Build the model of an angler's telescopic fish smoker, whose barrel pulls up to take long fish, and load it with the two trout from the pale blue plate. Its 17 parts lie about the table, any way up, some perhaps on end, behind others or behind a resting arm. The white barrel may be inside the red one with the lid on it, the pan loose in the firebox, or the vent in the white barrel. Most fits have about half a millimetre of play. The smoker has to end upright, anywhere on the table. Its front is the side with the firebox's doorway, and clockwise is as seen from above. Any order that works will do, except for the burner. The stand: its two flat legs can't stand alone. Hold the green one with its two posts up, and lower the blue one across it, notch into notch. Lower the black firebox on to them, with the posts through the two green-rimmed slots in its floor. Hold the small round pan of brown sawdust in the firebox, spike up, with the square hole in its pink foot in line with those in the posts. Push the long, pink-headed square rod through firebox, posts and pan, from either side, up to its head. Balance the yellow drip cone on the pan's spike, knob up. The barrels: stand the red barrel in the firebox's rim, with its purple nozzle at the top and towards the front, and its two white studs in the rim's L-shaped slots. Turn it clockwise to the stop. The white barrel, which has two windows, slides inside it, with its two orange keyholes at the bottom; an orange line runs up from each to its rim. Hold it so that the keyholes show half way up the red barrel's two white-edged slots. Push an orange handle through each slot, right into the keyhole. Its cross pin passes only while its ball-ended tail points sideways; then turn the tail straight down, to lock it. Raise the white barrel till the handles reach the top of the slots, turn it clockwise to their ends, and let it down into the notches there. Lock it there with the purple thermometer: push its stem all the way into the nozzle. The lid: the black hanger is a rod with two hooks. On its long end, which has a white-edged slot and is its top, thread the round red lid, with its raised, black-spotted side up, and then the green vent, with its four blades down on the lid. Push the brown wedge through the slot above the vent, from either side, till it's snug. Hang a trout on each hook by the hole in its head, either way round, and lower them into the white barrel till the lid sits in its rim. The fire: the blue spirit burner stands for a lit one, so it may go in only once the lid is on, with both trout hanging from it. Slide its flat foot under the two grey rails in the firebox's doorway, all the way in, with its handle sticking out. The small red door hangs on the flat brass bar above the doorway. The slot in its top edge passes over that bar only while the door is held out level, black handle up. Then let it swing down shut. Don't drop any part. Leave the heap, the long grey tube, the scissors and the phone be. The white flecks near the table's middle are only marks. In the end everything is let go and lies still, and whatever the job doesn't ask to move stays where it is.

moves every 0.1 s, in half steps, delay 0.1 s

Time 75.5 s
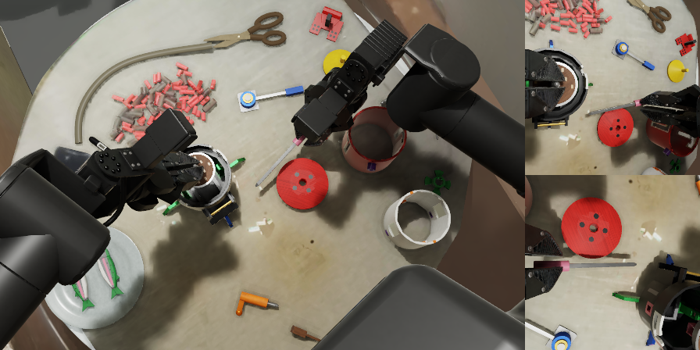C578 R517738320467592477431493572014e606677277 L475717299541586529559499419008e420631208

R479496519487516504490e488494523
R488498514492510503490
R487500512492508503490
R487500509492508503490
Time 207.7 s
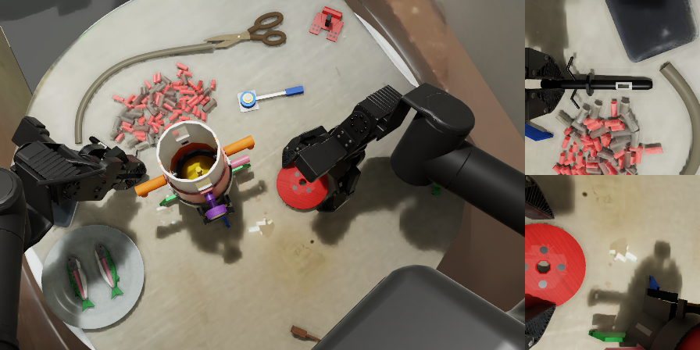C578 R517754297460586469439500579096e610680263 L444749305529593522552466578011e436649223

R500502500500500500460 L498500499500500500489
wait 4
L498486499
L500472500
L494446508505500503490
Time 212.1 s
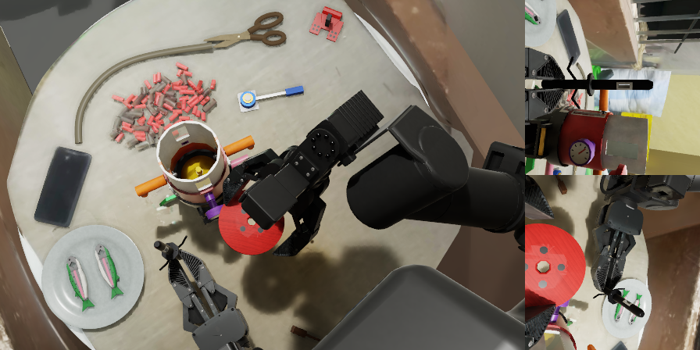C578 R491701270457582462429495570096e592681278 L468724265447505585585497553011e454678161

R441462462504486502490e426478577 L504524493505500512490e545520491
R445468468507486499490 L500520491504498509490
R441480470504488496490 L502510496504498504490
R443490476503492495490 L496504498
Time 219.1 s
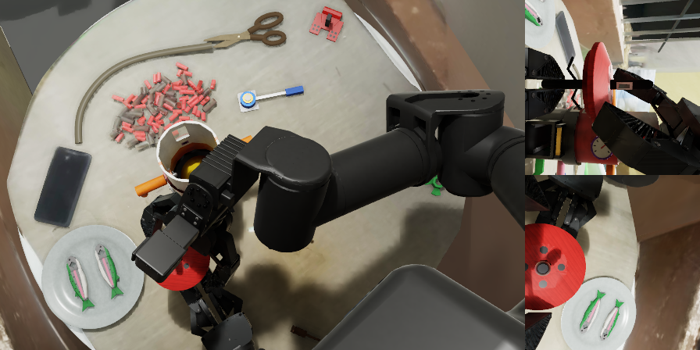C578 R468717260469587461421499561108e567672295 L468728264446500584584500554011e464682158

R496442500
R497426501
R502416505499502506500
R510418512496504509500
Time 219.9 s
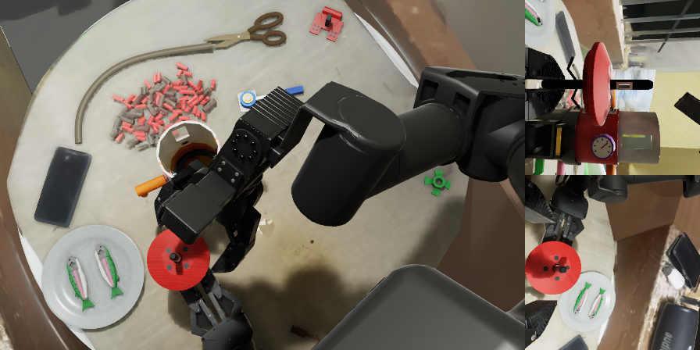C578 R477689267454577455426496567072e579671297 L468728264446500584584500554011e464682158

R555468532487516518474
R561476530487516516484
R566480529489514517493
R557488524491514513500
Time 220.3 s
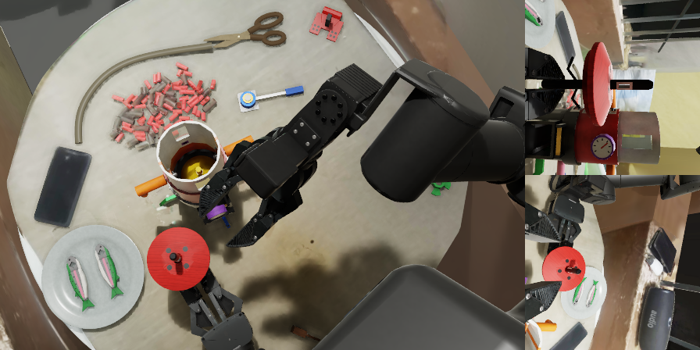C578 R488682272440565454434492574047e599675285 L468728264446500584584500554011e464682158

R561498521494514513500
R567502518497514514500
R561508517497512510500
R560520510501510507500
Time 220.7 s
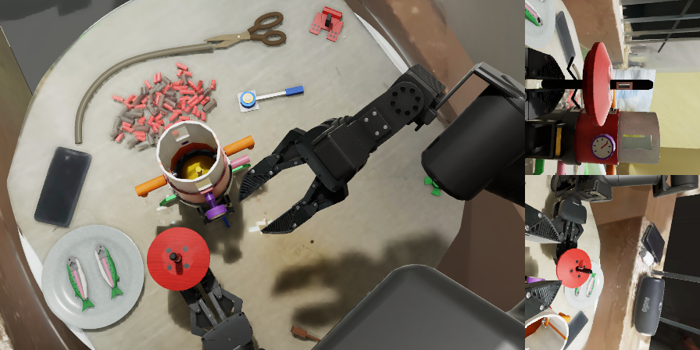C578 R500681276430558458441487580046e615676266 L468728264446500584584500554011e464682158

R565528508505510507500
R565532504504510504500
R561542499507508499500
R561550495513506497500
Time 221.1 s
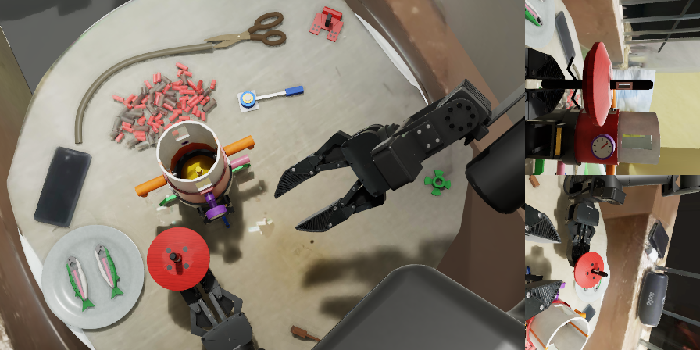C578 R513687277425557466446478581046e627669246 L468728264446500584584500554011e464682158

R562554493515506496500
R541538494509504496500
R538540492511502492500
R544548493521500490500
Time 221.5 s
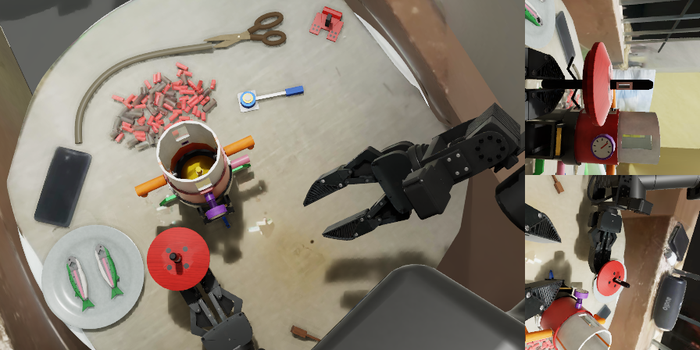C578 R520695277426562473447471580046e633662235 L468728264446500584584500554011e464682158

R550558489520500487500
R549560487521498484500
R549560487525496481500
R534542486517496488500
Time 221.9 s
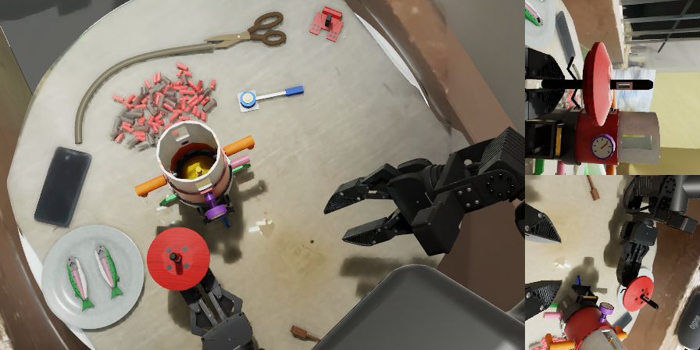C578 R530707276434574485442463573046e637654228 L468728264446500584584500554011e464682158

R531540487518494487500
R540552491526492479500
R541552489528492476500
R539548488528492476500
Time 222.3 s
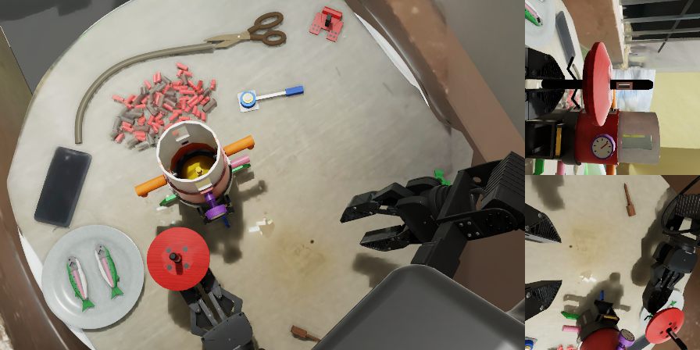C578 R539718275447585499432459561046e639647222 L468728264446500584584500554011e464682158

R538542492527490478500
R537540494525490477500
R537536498525490477500
R537534498525490477500
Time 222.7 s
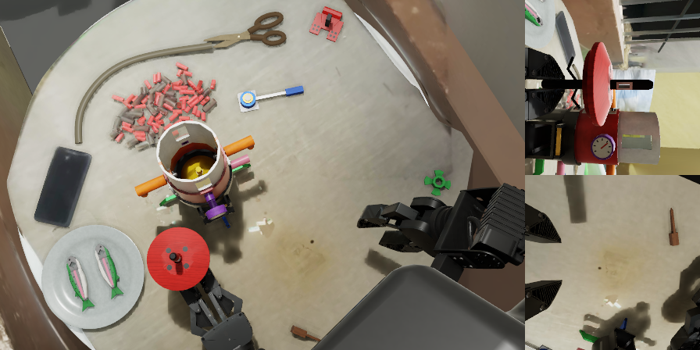C578 R546725276461591513422460548046e639644218 L468728264446500584584500554011e464682158

R539532502526492475500
R540532504524492474500
R541530507523492476500e501490494
R546528512524492474500e504492500
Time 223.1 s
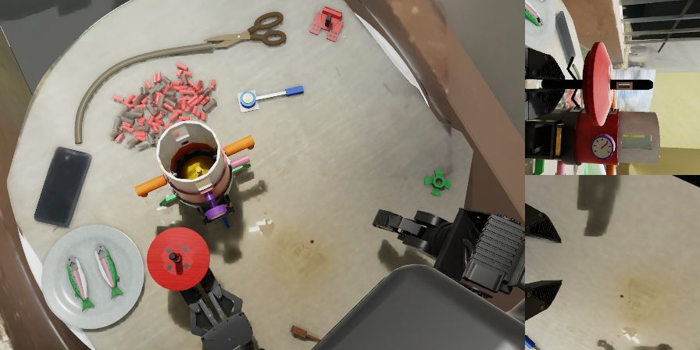C578 R557732280480592533411469534046e638642214 L468728264446500584584500554011e464682158

R547528513523490471500
R550526516522492473500
R553524524522494473500
R556522526522494473500e504504511
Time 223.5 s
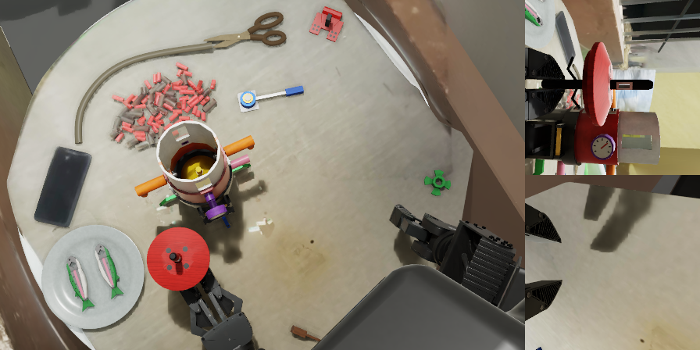C578 R568737285497587548405483525046e638642214 L468728264446500584584500554011e464682158

R533514514513496484500e509504518
R526512511509496487500
R532508521513498484500
R533510519512498486500
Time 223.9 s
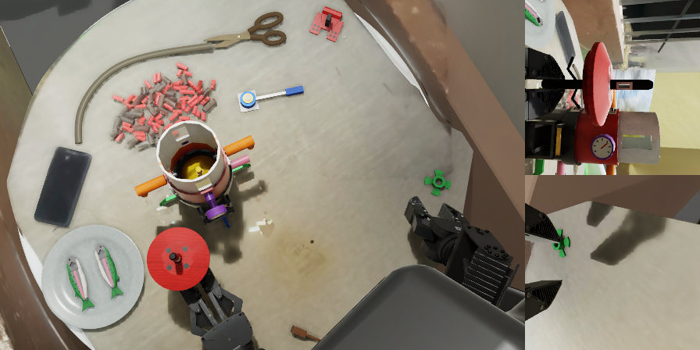C578 R575739289505582556403492521046e638643216 L468728264446500584584500554011e464682158

R524508514510498489500e504504513
R518506509506498492500e507504517
R512506508504498493500
R513504509503500495500
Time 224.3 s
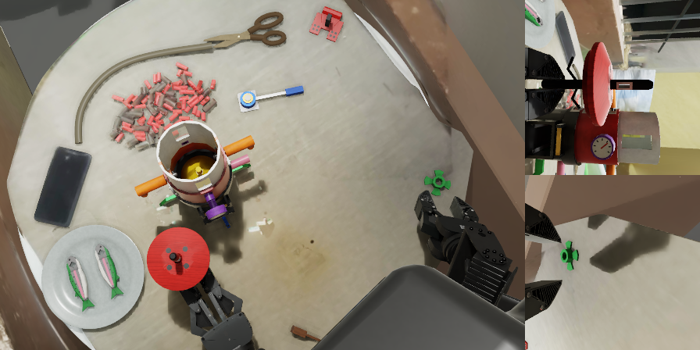C578 R578740291510580560402496521046e639643217 L468728264446500584584500554011e464682158

R512504508504498496500
R512502508504498496500
R511504505503500495500
R512502508
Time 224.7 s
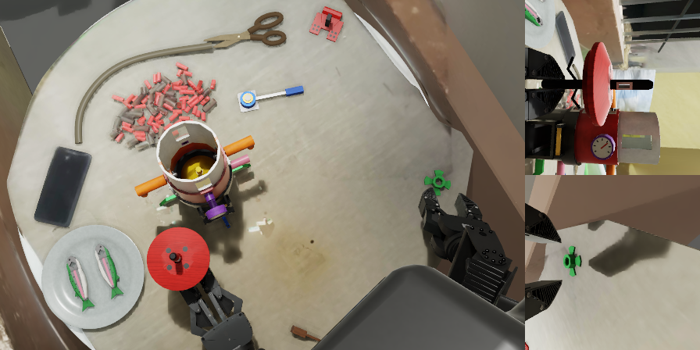C578 R581740293512578562402499520046e638644217 L468728264446500584584500554011e464682158

R508502506504500497500
R505502503
Re504500509
Re505500512
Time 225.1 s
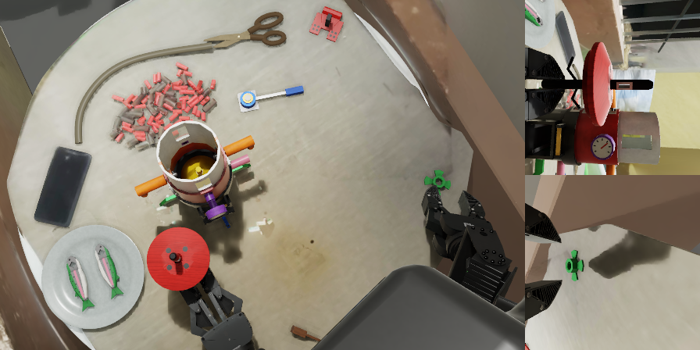C578 R582741293513576563402500521046e638644217 L468728264446500584584500554011e464682158

hold
hold
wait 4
R503514513
R505524521
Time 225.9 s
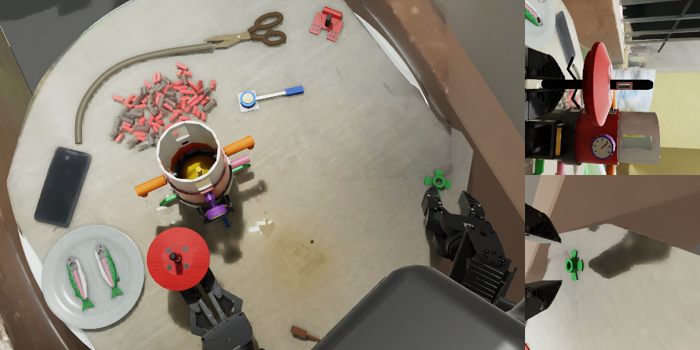C578 R582742293513577563402500520046e639645218 L468728264446500584584500554011e464682158

R503518521
R503516517
R501516516
R504514515
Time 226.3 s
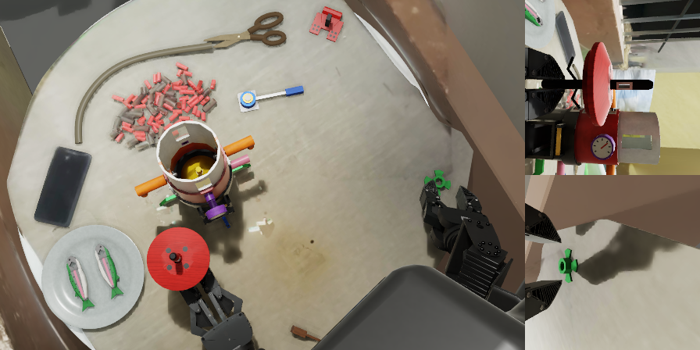C578 R582746297513577563402500520046e638648220 L468728264446500584584500554011e464682158

R502510514
R501510512
R500508509
R501508507
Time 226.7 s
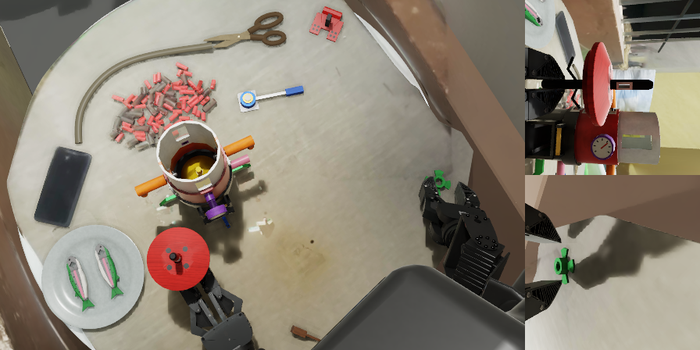C578 R583748299513577563402500520046e637650221 L468728264446500584584500554011e464682158

R503508508
R502508510
R501504507500498500460
R500500504500498500460
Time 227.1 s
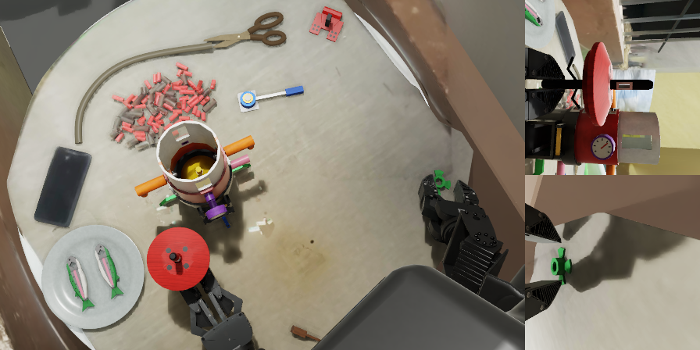C578 R583749300512577563402500520037e637651222 L468728264446500584584500554011e464682158

R502500501500500500463
R500500500500500500480
R500500500500500500480
R500500500500500500480
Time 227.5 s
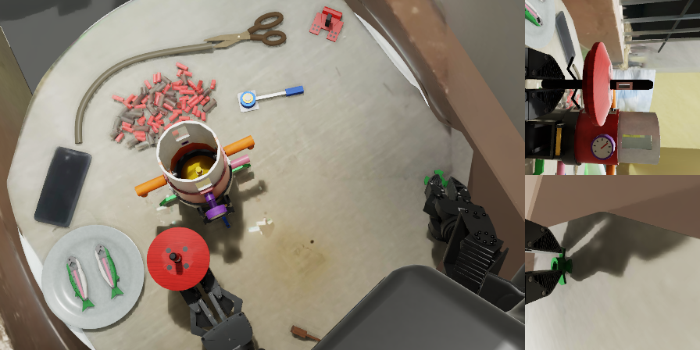C578 R583749300512577563402500520021e638650222 L468728264446500584584500554011e464682158

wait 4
R500486500
R500472500
R481456493504494497490
R463450488506488496490
R442462482506482496490
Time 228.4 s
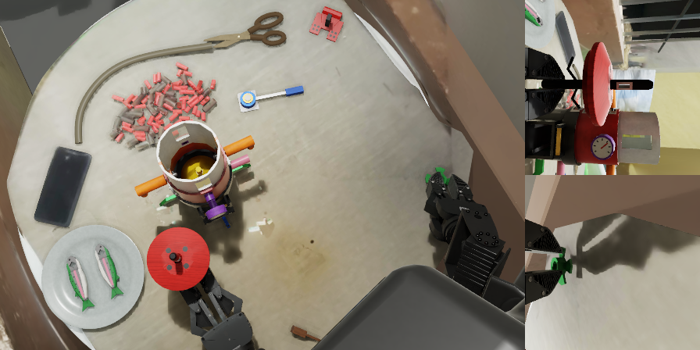C578 R578741299511574566401502514021e638649223 L468728264446500584584500554011e464682158

R434474480504480496490
R428478479504480497490
R452484489504486500490
R453484490503486499490
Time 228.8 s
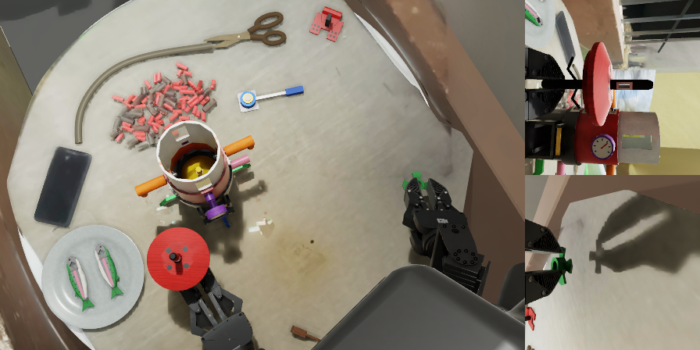C578 R567737296505572569400504502021e638652224 L468728264446500584584500554011e464682158

R441478488502482496490
R426472487503480499490
R452480494502488501490
R452480494499486502490
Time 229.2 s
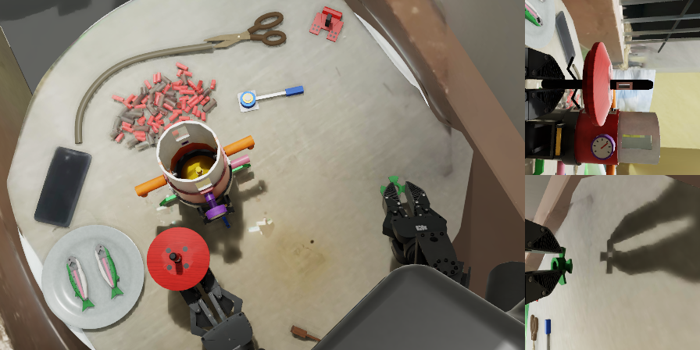C578 R557734294499572570400505492021e636655227 L468728264446500584584500554011e464682158

R440474490499482502490
R428468491499480502490
R453480495500488500490
R453476496499486502490
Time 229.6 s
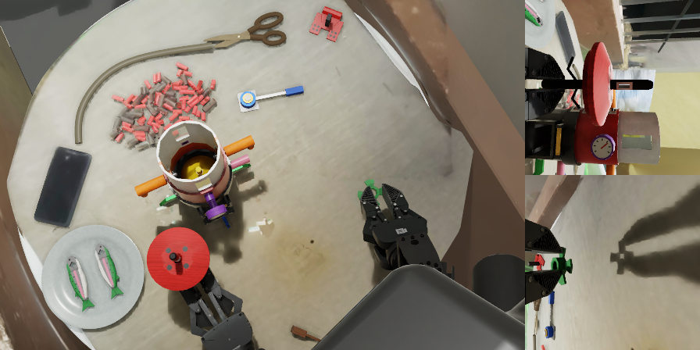C578 R545729291490573568402506480021e634660232 L468728264446500584584500554011e464682158

R442472491496480503490
R429464494496480504490
R454474497499488502490
R453472499500486504490e487524536
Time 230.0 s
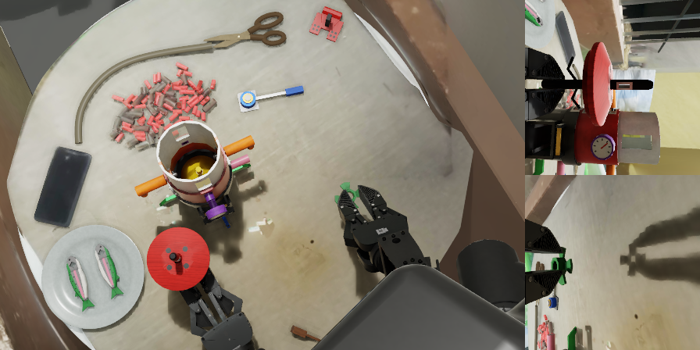C578 R535724290482574565405504469021e631665236 L468728264446500584584500554011e464682158

R442470491496480504490e479530546
R430462496496476504490
R454472502498486504490
R455470504499488506490
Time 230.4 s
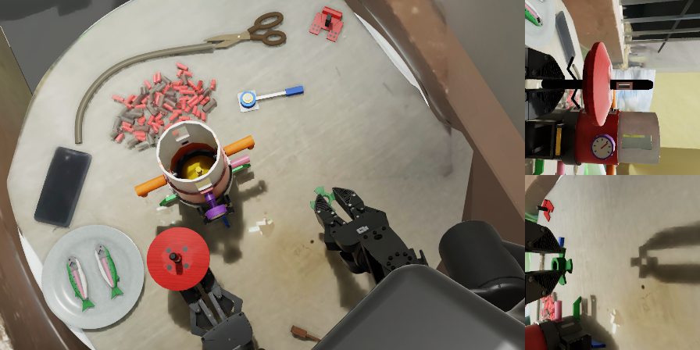C578 R524719288472577558411501455021e625671244 L468728264446500584584500554011e464682158

R444468492495480506490
R435458496496478507490
R428452497496474507490e445538566
R416446494495468511490e433536580
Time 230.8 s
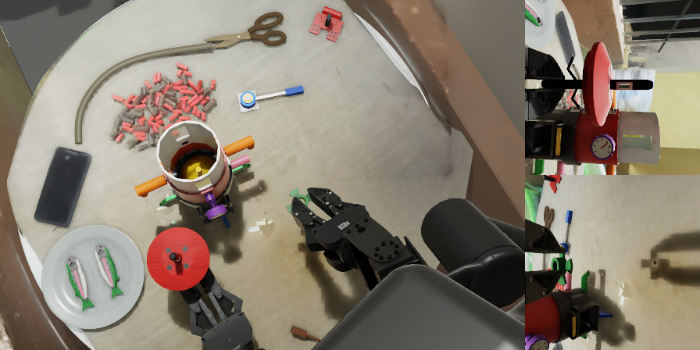C578 R513713284461579548419495442021e618676251 L468728264446500584584500554011e464682158

R417446496497464510490
R421448496497466510490
R426448496499466511490
R430450492499464511490
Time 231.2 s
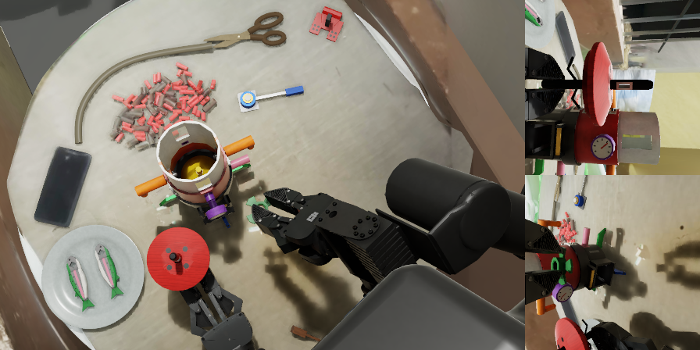C578 R497704280445577532437487423021e605681267 L468728264446500584584500554011e464682158

R435456487500464509490
R439458487503464508490
R444462483504464506490
R448464483506464505490
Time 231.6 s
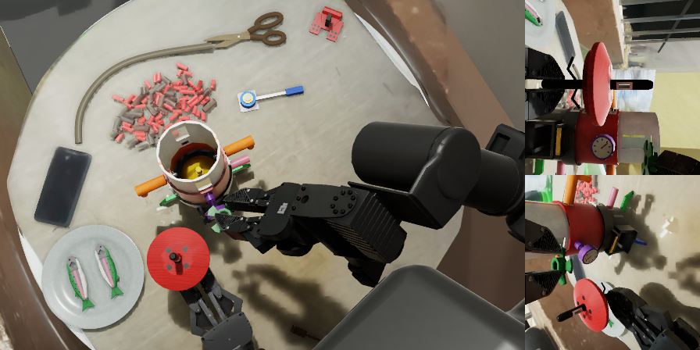C578 R485695276434574515461483409021e593680281 L468728264446500584584500554011e464682158

R453468479506464505490
R454472475507464504490
R457478474510464503490e447462565
R462482474511466501490e453456564
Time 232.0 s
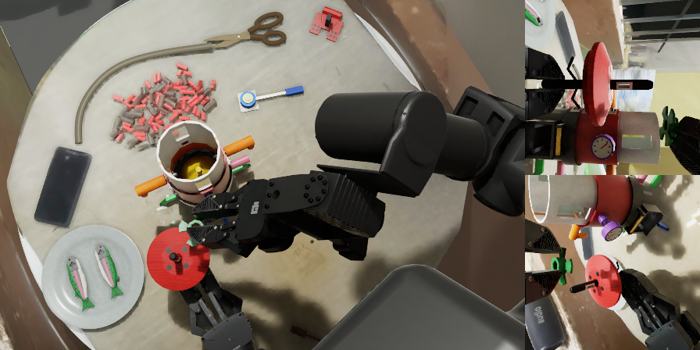C578 R475690269430572498490487401021e581675292 L468728264446500584584500554011e464682158

R480492490510480498490
R484500487510484498490
R486506479509482496490
R485504481509484496490e473462540
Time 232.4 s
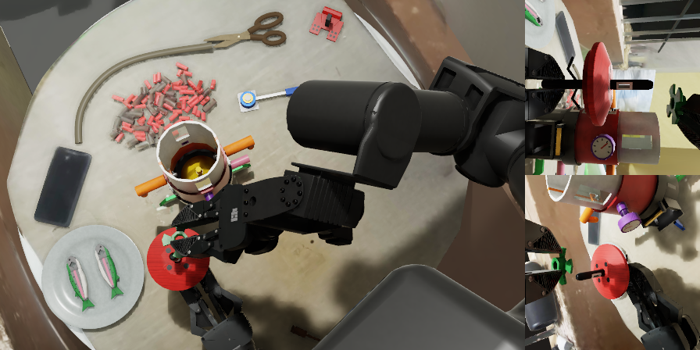C578 R472690267432573494502493400021e575670299 L468728264446500584584500554011e464682158

R487504487506486496490e483458543
R494504499507492499490
R496506500505496498490
R496508494504496496490e490478520
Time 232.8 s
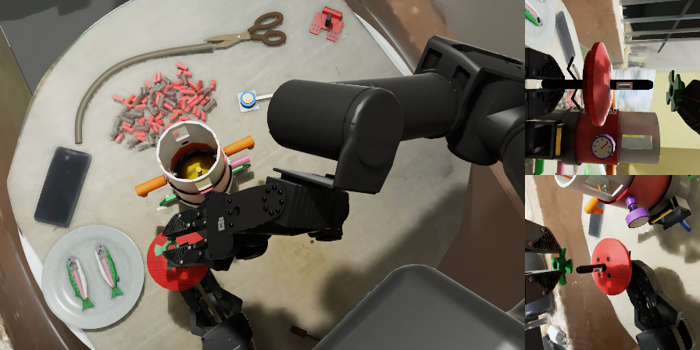C578 R470691264434575492508497400021e571664305 L468728264446500584584500554011e464682158

R496508491504494496490e487472522
R497510496506494496490
R495510497506496496490
R497506496
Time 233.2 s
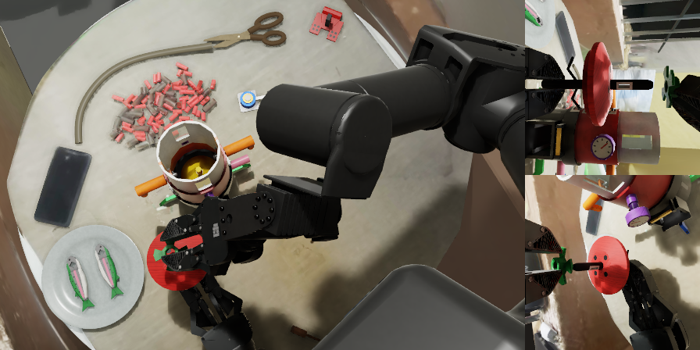C578 R469692263436577493512500401021e569661307 L468728264446500584584500554011e464682158

Re500488509
Re504490509
hold
hold
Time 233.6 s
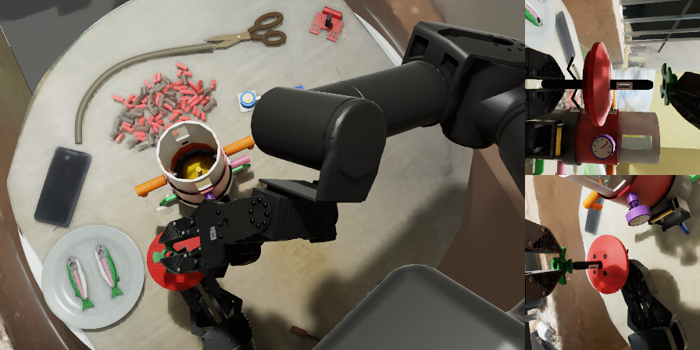C578 R469692263437577492512500401021e568660307 L468728264446500584584500554011e464682158

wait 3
R500504500
R501510498
R504514496503500499490
R504514496e506494505
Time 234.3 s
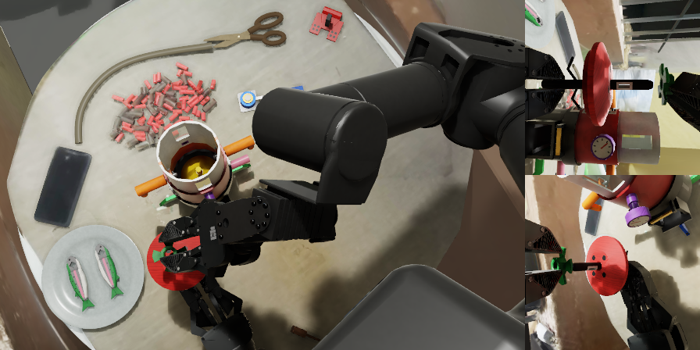C578 R469694263436577494512502401021e568660308 L468728264446500584584500554011e464682158

R502512496e507490508
R501510503
R500510500
R501512498
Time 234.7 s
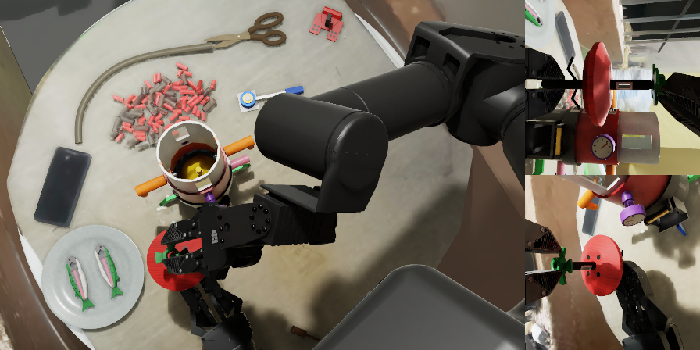C578 R469696263436577494512502401021e569660308 L468728264446500584584500554011e464682158

R504516497
R503512499
R503512499e509494504
R501514498e509494504
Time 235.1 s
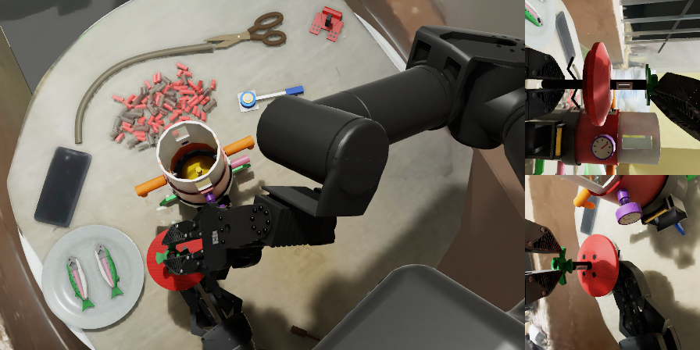C578 R469698263436577494512502401021e570661308 L468728264446500584584500554011e464682158

R502514501
R500512500
R501514498
R501514498
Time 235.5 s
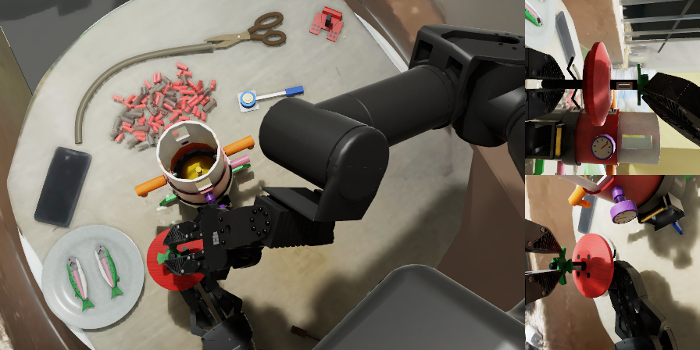C578 R469701263436577494512502401021e571661308 L468728264446500584584500554011e464682158

R501514498
R502514501
R502514501
R501514498
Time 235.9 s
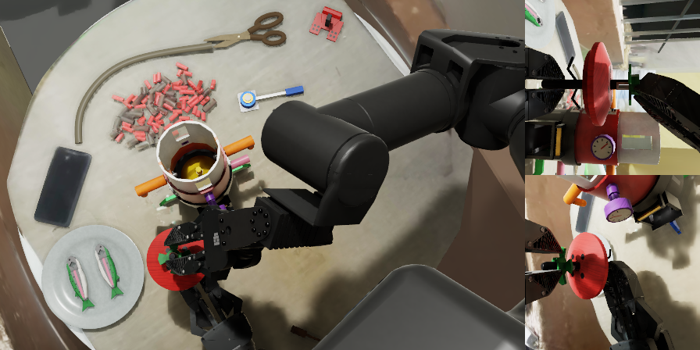C578 R469703263436577494512502401021e572662307 L468728264446500584584500554011e464682158

R501514498
R501514498
R500516500
R500516500
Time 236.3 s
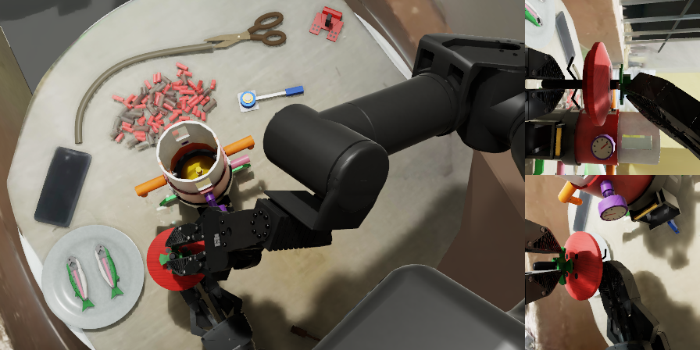C578 R469705263436577494512502401021e573662306 L468728264446500584584500554011e464682158

R503514499
R503508499
R501504498
hold
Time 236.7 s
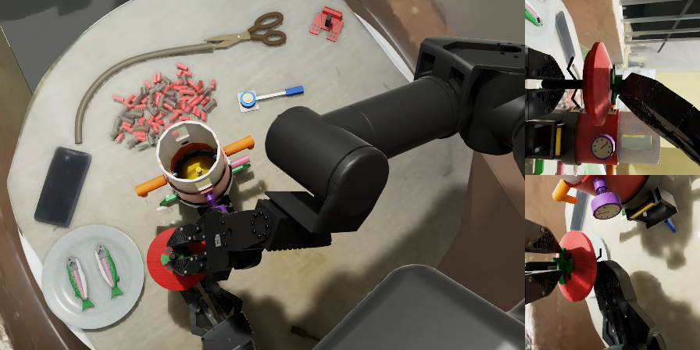C578 R469707263437577494512502401021e574663306 L468728264446500584584500554011e464682158

hold
R500502500500500500514
R500502500500500500512
R501502498500500500510
hold
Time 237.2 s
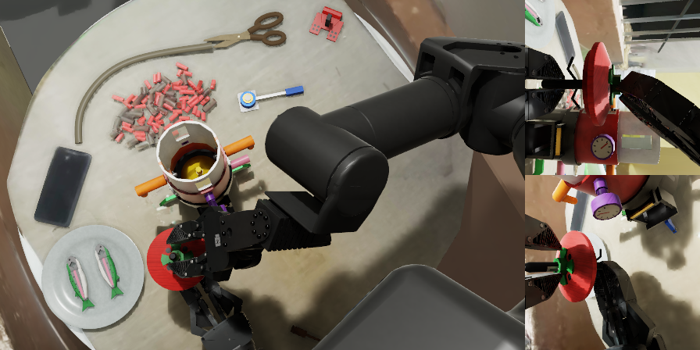C578 R469707263436577494512502401032e574663306 L468728264446500584584500554011e464682158

hold
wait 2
R500486500
R500472500
R497458501499494497500
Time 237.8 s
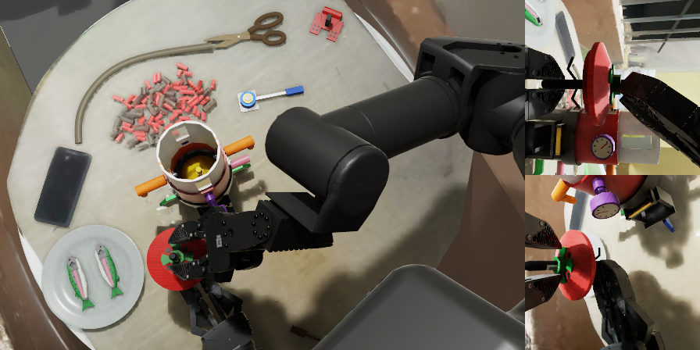C578 R470704262438578493513501401032e571661307 L468728264446500584584500554011e464682158

R497454501501490494500
R494466508505484485500
R493480505504478478500
R491488509506478474500e419414531
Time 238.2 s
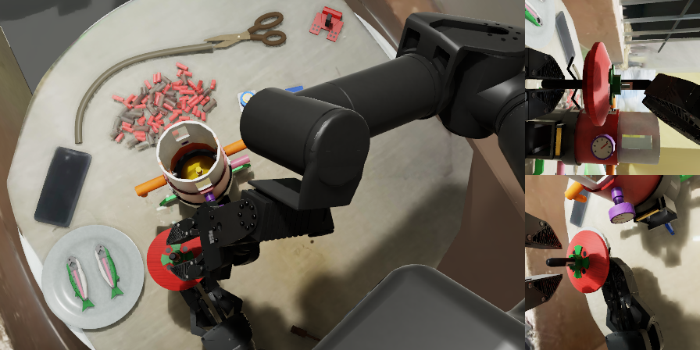C578 R471700262448584488524500403032e562653311 L468728264446500584584500554011e464682158

R496490507509480473500e421404528
R498488513514484471500
R498486508514486471500
R494484508513490478500
